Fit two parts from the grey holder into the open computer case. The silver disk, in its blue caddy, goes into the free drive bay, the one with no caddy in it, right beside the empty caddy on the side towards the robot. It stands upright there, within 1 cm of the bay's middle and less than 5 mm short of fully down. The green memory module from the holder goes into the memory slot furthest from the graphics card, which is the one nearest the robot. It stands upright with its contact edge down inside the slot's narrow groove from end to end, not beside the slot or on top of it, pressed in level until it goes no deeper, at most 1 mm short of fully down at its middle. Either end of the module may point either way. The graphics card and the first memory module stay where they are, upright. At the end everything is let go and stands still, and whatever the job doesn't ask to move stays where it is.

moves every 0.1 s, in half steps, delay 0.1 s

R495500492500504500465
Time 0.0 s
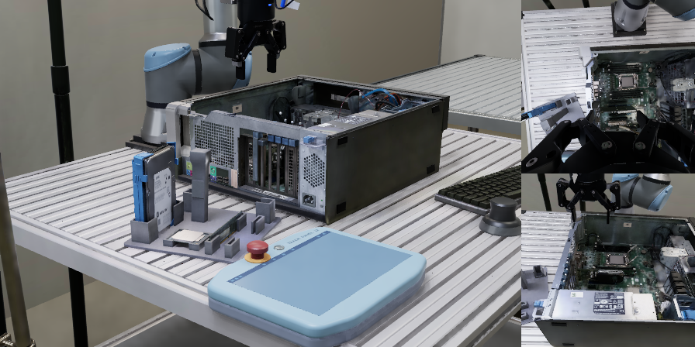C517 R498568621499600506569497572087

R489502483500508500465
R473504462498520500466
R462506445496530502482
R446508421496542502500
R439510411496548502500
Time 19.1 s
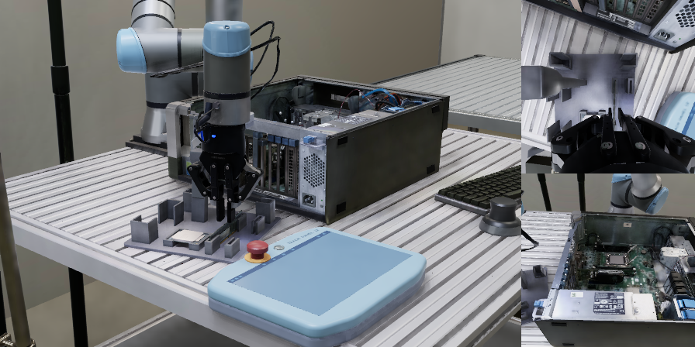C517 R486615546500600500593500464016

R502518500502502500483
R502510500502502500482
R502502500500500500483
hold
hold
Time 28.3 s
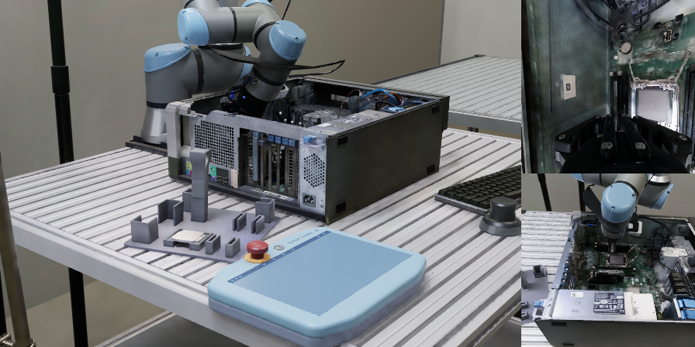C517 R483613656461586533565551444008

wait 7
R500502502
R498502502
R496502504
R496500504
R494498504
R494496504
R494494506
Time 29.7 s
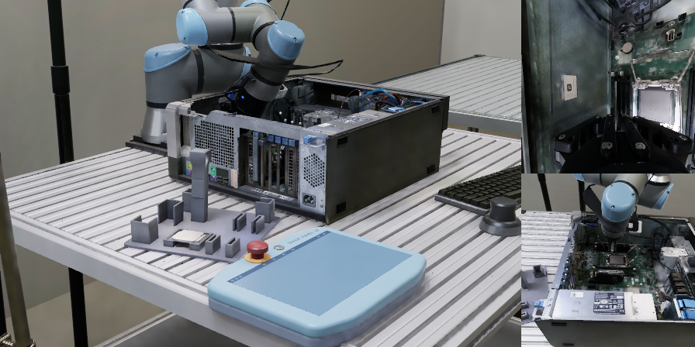C517 R482613657462586533565551444008

R494496506
R494496506
R494498506
R496498504
hold
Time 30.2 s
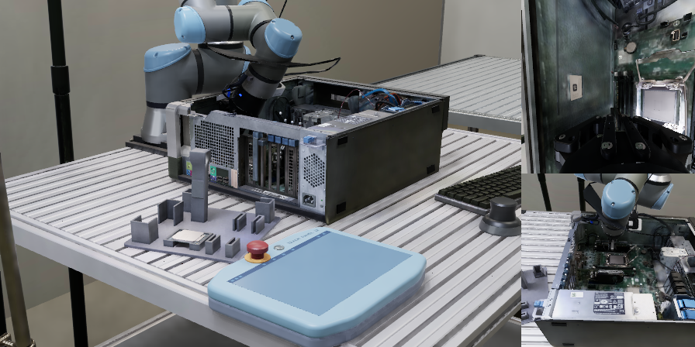C517 R481612658462586533565551444008

hold
hold
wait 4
R502500498498500500500
R502500496496500498500
R504500494494500496500
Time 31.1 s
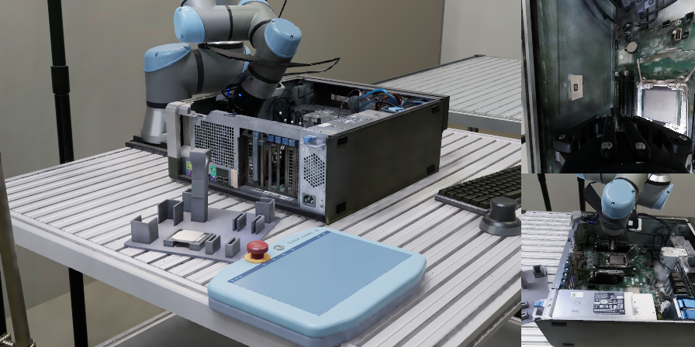C517 R480612658461586533565550443008

R504500496494500494500
R506502496496500494500
R506502496496500494500
R504502496
R504502496496500496500
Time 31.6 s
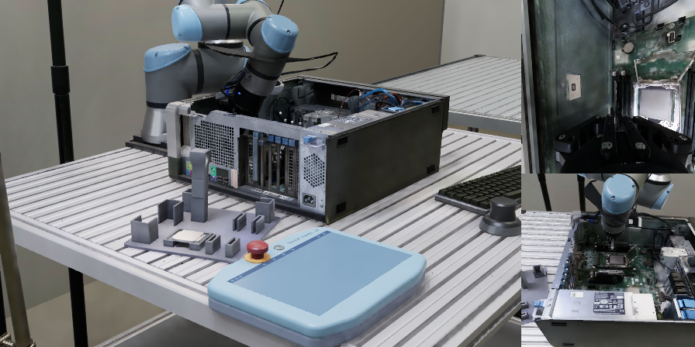C517 R482612657465589529567546442008

R504502496
R504502496496500496500
hold
hold
hold
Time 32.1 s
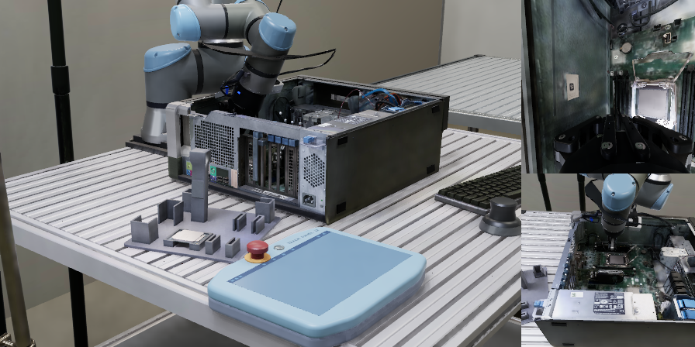C517 R482613656467590528568543441008

hold
R500500502
R498500504502500502500
R496498506504500506500
R494498504506500506500
R496498504506500506500
R496500502506500504500
R496500504504500504500
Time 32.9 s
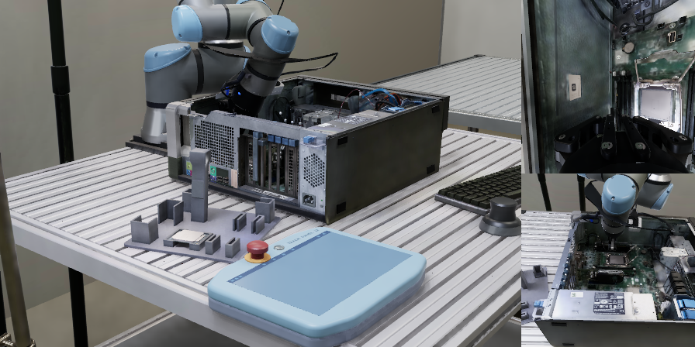C517 R481612657464588530567547442008

R496500502504500504500
R496498504
R496498502504500504500
R498500502
hold
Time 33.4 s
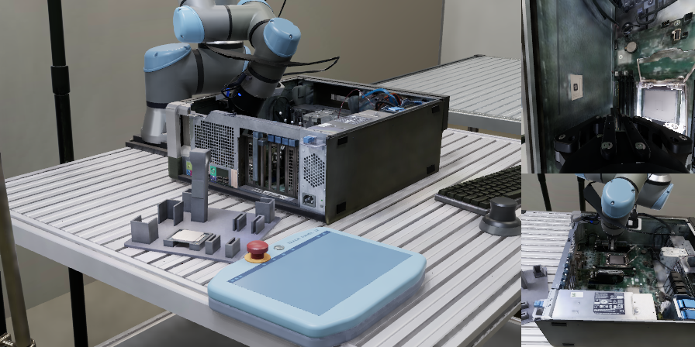C517 R480612658462586533565550443008

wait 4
R500502500
R500504500
R500504502
R500504502
R498504502
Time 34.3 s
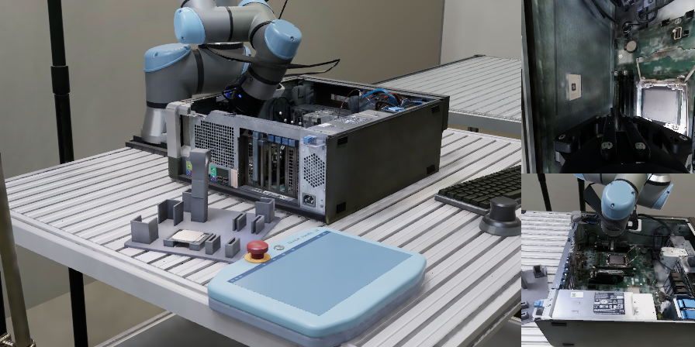C517 R480613658461586533565551444008

R498504502
R498504504
R498504504
R498506504
R500504504
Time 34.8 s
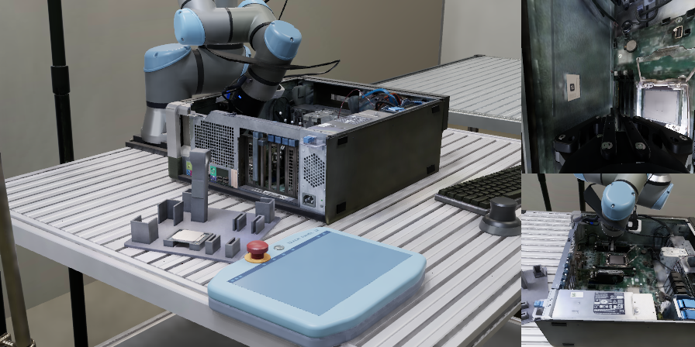C517 R480613658461586533565551443009

R500504504
R500502504
R498502502
R498500502
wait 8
R500500504500500500506
R500500504500500500506
R498500502500500500506
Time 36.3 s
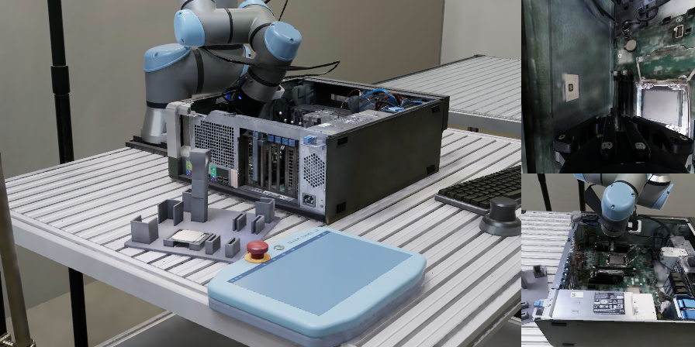C517 R480614658461586533565551443012

R500500500
hold
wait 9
R500496498504500502500
R502494498506498504500
R502490496509498509500
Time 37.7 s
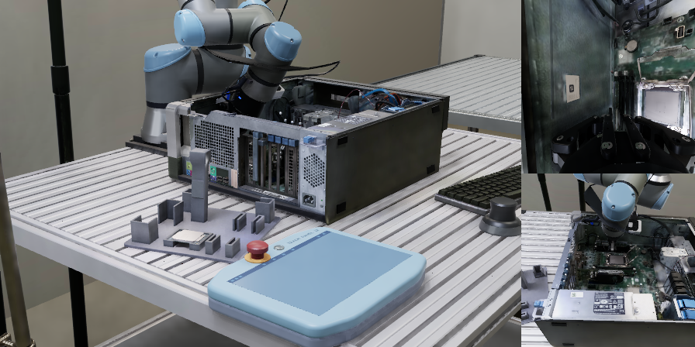C517 R480614658461586534565552444015

R502490496509498511500
R504490494511500513500
R504490494511500513500
R506488494509500511500
R506486494505500508500
